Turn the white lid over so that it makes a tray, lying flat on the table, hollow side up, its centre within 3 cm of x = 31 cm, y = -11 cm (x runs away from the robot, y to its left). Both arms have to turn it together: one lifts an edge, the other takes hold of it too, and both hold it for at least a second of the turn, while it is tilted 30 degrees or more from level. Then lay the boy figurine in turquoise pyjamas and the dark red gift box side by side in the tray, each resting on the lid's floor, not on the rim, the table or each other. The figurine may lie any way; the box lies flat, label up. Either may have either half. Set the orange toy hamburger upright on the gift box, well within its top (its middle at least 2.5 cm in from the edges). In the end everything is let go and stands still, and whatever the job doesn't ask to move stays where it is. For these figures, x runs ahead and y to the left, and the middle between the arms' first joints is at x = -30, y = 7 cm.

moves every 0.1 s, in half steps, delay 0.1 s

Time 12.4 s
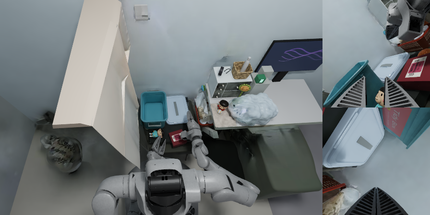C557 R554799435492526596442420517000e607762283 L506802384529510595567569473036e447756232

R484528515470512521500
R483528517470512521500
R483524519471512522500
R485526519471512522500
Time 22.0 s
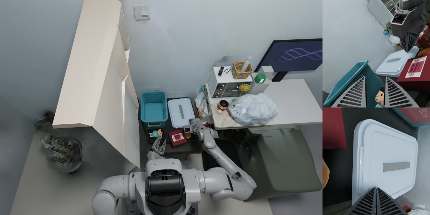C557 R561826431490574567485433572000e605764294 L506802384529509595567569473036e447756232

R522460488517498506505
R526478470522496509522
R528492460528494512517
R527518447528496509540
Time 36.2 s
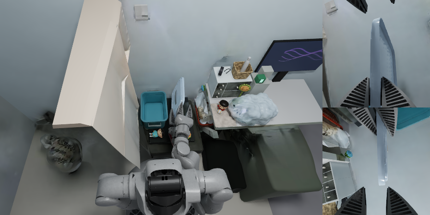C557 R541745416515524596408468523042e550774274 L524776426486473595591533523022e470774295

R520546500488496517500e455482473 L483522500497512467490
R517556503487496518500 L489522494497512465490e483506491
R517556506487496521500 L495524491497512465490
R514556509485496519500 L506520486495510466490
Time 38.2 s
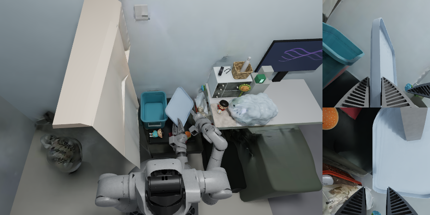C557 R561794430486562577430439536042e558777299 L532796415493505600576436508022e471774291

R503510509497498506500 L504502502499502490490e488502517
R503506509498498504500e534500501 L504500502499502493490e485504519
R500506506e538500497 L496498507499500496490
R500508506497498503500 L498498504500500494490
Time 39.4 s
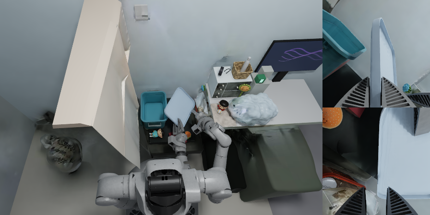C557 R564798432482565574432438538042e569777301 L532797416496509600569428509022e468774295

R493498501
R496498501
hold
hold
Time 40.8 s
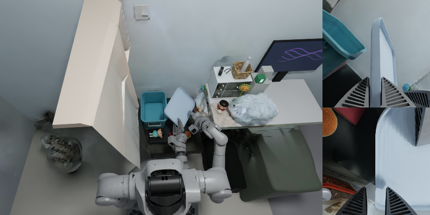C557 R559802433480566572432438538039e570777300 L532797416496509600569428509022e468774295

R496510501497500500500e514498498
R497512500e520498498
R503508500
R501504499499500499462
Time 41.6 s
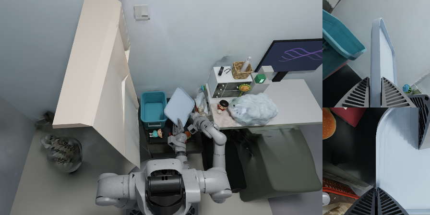C557 R557804434480567571431438539001e572777300 L532797416495509600569428509022e468774295

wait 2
L501500501500500500529
L501500501500500500529
L502500493500500500526
L500500486
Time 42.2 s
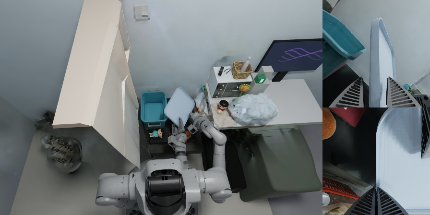C557 R557804434480567571432438539001e572777300 L532797416496508600569428509047e468774295

L501500463
Re519498493 L497502445
R513498507499496493499e539492509 L490512429494500500500
R525500515498490486499 L483518425490500501500
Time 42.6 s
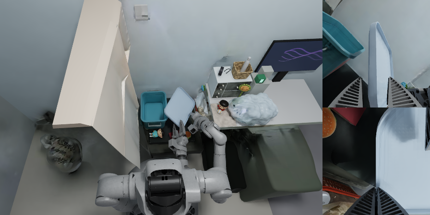C557 R558804434480568571431439539001e574776301 L533796408496508600569428508049e467775290

R529496519499490484499 L485522435490502501500
R528496523498486483499 L476532440486504502500e467500421
R529496530498484480499 L465542443482504504500e458496410
R535494533498484477499e562470551 L465546437479504504500
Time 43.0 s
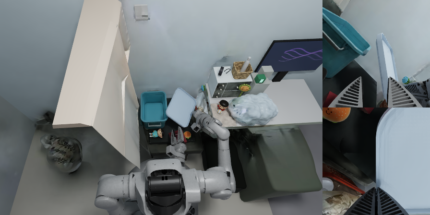C557 R563805437482571568422448534001e582774307 L529799397498515599570430512049e460776277

R527496535499484479499e561466547 L465546437476504504500
R530498537499484479499 L459548440476504504500
R529500536498484477499 L459546440479506504500e454478425
R523502536498484477499 L458548441479506504500e458472421
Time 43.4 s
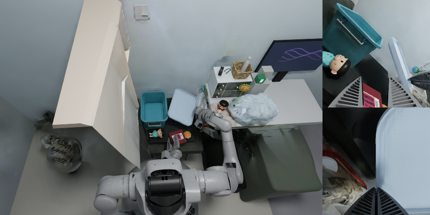C557 R568806443484575565412460525001e592768316 L523806386501528596572433519049e451774264

R518506536499484479499 L465548434476506504500
R515508536499484479499e527468543 L465546437476506504500
R508514531499484479499e526468539 L460546438476504504500
R511518531499484479499 L459544440479504504500e465466443
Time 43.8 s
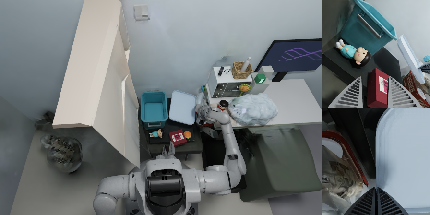C557 R569809449488578561405474514001e595763325 L516814374504542590574438526049e442769252

R504520530498484480499 L460544438479504504500e469462441
R489534527498482477499 L466544433477506502500
R480542525499480476499 L467540440479506504500
R481532518499484482499e504484524 L471532455483504502500e478470466
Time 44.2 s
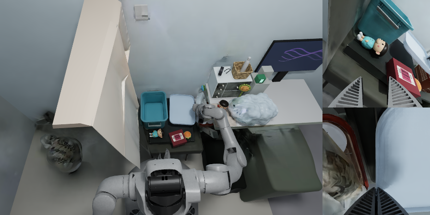C557 R568816453492581558401489502001e596759331 L508822363506555584576444531049e435763243

R488526514500492489499e508486514 L485518476490502501500e499478470
R501522516502498493499 L499508487
R500526508500498494499 L499504496
R497522506502498496499
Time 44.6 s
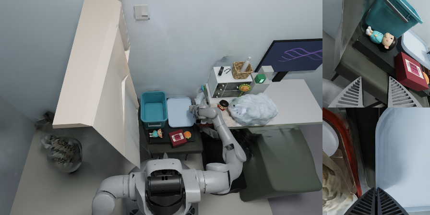C557 R565823455495582557400497495001e596758334 L506825359507559580577446533049e433759239

R496518504500498497499
R498512504 Le510494488
R501510504 Le512492486
R503510503
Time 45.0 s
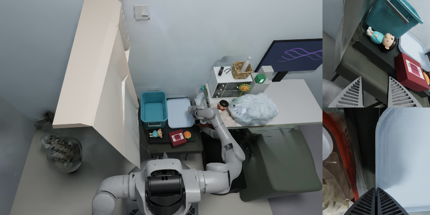C557 R564827455495582557400498494001e595758335 L506825359507559580577446533049e434759238

R501512501
R501512501
R501514501
R503514500
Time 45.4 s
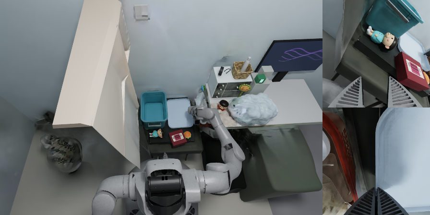C557 R564828455495582557400498494001e595758334 L506825359507560580577446534049e434758238

R503510500
R501506499501500499523
R501504499501500499523 Le507496493
R501502499501500499518 Le507496493
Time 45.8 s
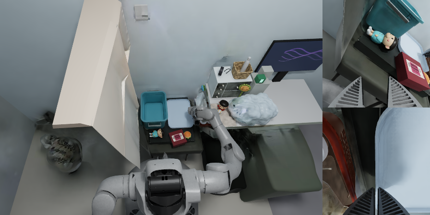C557 R564830455495582557400499494013e594759334 L506825359507560580577446534049e435758237

hold
R504502502
hold
hold
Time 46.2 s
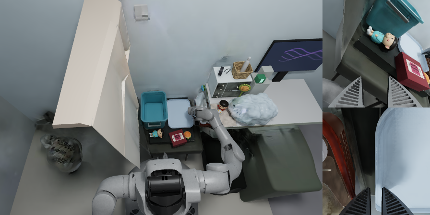C557 R564830455495582557400499494023e595759334 L506825359507560580577446534049e435758237

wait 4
R500488497
R500476494
R496462482499498501500
R491456470
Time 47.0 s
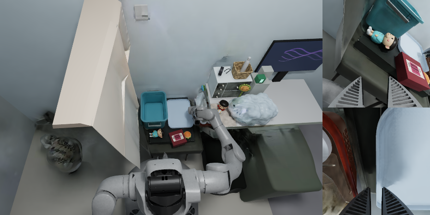C557 R564827455496582558400499494023e596759333 L506825359507560580577446534049e435758236

R483470450499492501505
R472488433497490503505e536498463
R475500430496490501500
R479498434497490500521
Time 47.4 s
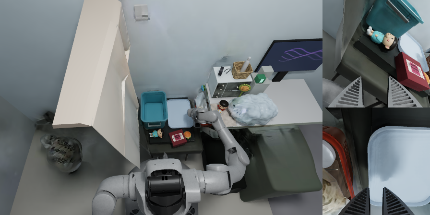C557 R560821445491582556401497489026e600758328 L506825359507560580577446534049e435758236

R476496432499490501520
R473498426497490503512
R475500424497492503527
R476498426499492501526
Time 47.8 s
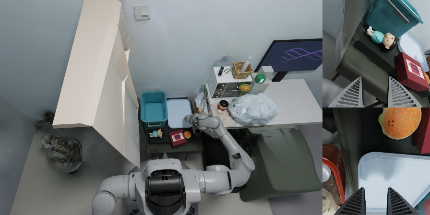C557 R555820432487583555402496482050e606758320 L506825359507560580577446534049e435758236

R472498424499492501515e531488454
R474498423499492501528e531488454
R478496427500492500526
R475498424499492499515
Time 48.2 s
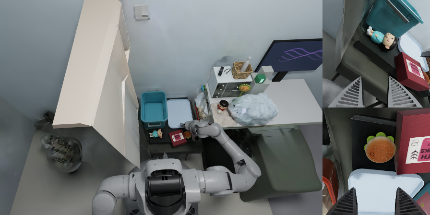C557 R550819418483582554403495477086e611757311 L506825359507560580577446534049e435758236

R474498423500494500525
R475494424500494500523
R476496423500494500514
R475494424501496499507
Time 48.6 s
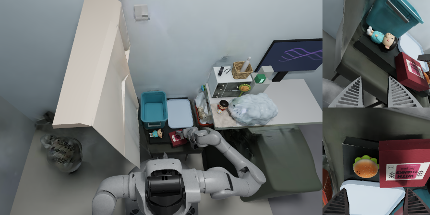C557 R545818404481582554404496472114e614756302 L506825359507560580577446534049e435758236

R476498429501498499505
R479496440
R484496454501498499500e513486471
R488494464e513484479
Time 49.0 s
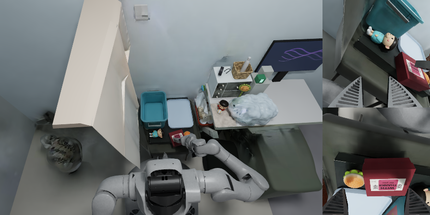C557 R540817391481582554404497471118e615755293 L506825359507560580577446534049e435758236

R491496470
R492498474
R492498480503498500500
R492498483
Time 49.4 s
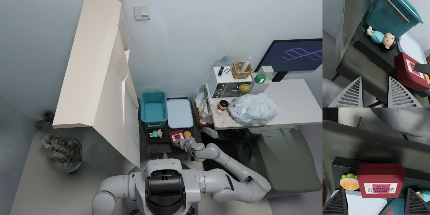C557 R538816386481581555405498470118e617753290 L506825359507560580577446534049e435758236

R495498486
R496498490
R497496491
R496496490e507492499
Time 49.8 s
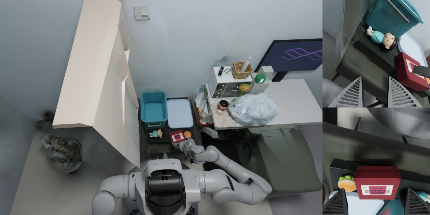C557 R537816383480581555405498469118e617753288 L506825359507560580577446534049e435758236

R496498490e507492499
R500500494
hold
hold
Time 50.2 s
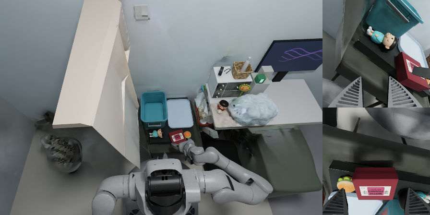C557 R537816381480581555405498469118e618752288 L506825359507560580577446534049e435758236

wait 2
R497518517
R492540532499498499500
R492542538
R493532537
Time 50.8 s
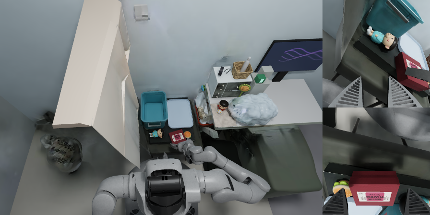C557 R536821384480581554405498468118e616754289 L506825359507560580577446534049e435758236

R495522524
R497516517
R498508507500500500493
R500504503500500500493
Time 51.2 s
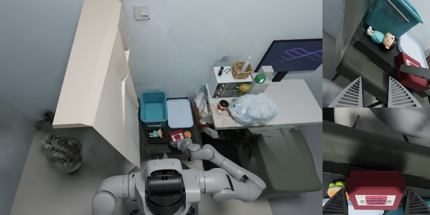C557 R535825388480581555405498469117e613757291 L506825359507560580577446534049e435758236

R500502500500498500486
R500502500500498500486
R503492500499500499486
R503484500499500499486
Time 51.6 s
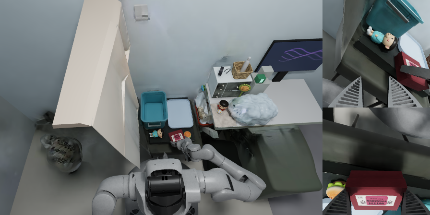C557 R534825388480581555405498468105e613757292 L506825359507560580577446534049e435758236

R498452516500500500493
R497426528500500500493
R498446527503500500493
R498476516
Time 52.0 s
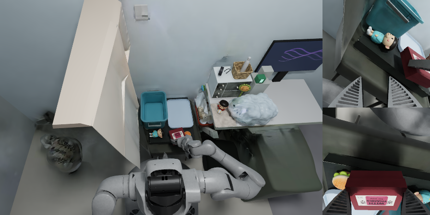C557 R535817390480582554405498469105e613757297 L506825359507560580577446534049e435758236

R499496501
hold
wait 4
R499496523
R502492545499502501490
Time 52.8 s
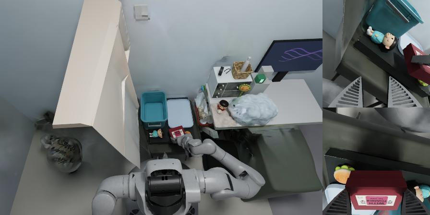C557 R534815392480581555405498468105e613757299 L506825359507560580577446534049e435758236

R501490565498504504490
R504488576498506504490e493496562
R501490576498504504490e493492568
R506488585501506501490
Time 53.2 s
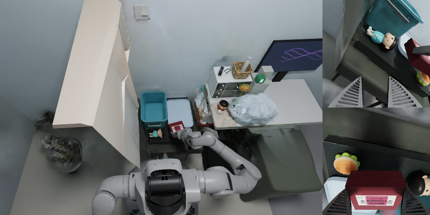C557 R535814403480582554405496471105e610758308 L506825359507560580577446534049e435758236

R507492582500508500490
R504494579499508501490
R504494579499508501490e480492560
R502498578500508500490e480490558
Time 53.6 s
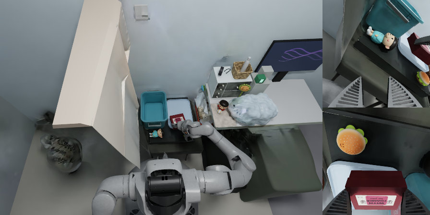C557 R536814419482582554403495475105e606758320 L506825359507560580577446534049e435758236

R506494585503510500490
R506498585503510500490
R504502579501510499490
R504504576500510497490
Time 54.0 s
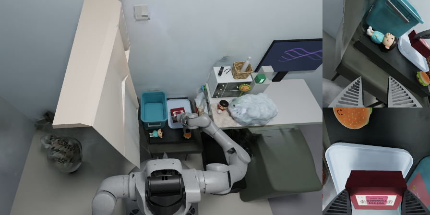C557 R537815434486582555402496481105e600758330 L506825359507560580577446534049e435758236

R502504578502510496490
R504504576502512496490
R503504567500510497490e465484547
R500500550500508497490e479484536
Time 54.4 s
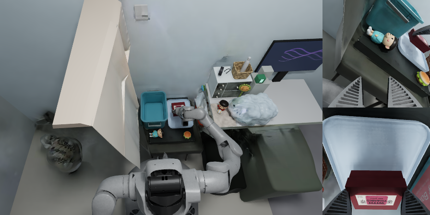C557 R539817448493582556401499488105e592757339 L506825359507560580577446534049e435758236

R503504541503506497490
R503512533503506497490
R502518523
R500514520
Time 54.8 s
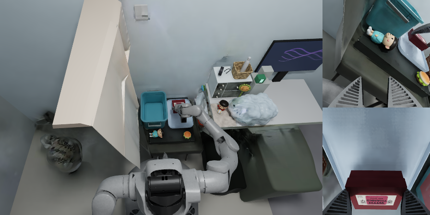C557 R539819455497582557400501492104e588755343 L506825359507560580577446534049e435758236

R501512516500504500490
R501510510
R500510503
R501512501
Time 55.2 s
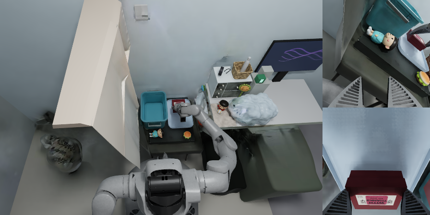C557 R539822457497582557400501494104e586756344 L506825359507560580577446534049e435758236

R500514500
R501516499
R501512499
R501508499500500500516
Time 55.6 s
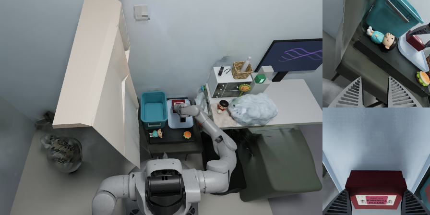C557 R539823458497582557400501494104e586756344 L506825359507560580577446534049e435758236

R501506499500500500516
R501504499499500499513
hold
hold
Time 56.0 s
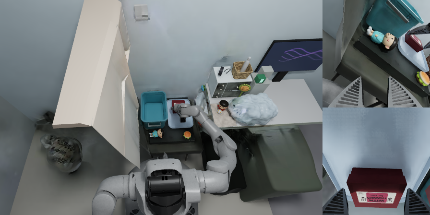C557 R539824458497582557400501494118e586756344 L506825359507560580577446534049e435758236

hold
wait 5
R499492493
R500482486
R499470476501498501500
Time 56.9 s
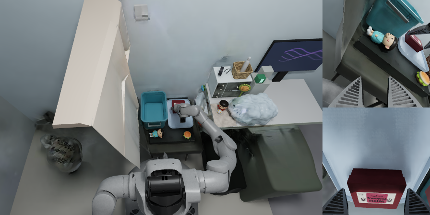C557 R539823457498582557400502494118e587756344 L506825359507560580577446534049e435758236

R497464467500496500500
R487482454497482500500
R477498447494472500500
R479506437492468500493
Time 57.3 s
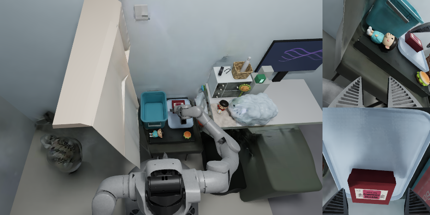C557 R536818449493583555401501485118e591755342 L506825359507560580577446534049e435758236

R478504433493466501493
R488504453497478500495
R490500454499480499492
R482498443497474500493
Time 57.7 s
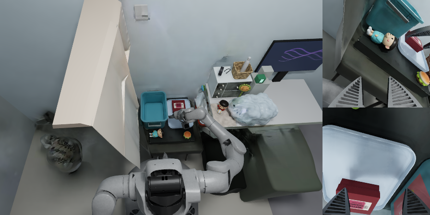C557 R531819437482585549406499466109e598753339 L506825359507560580577446534049e435758236

R487498449497478500495e538478491
R487496449499478499491e538476491
R479488446500474500493
R480490447500476500500
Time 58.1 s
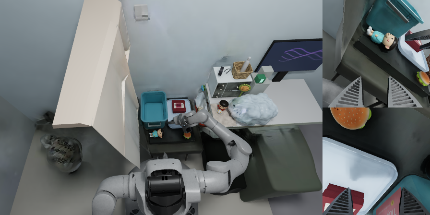C557 R527819425473586543413498451096e604750337 L506825359507560580577446534049e435758236

R477494444500476500492
R472494439499474501493
R473494443499476501495e528474495
R470494448500478500500e524474499
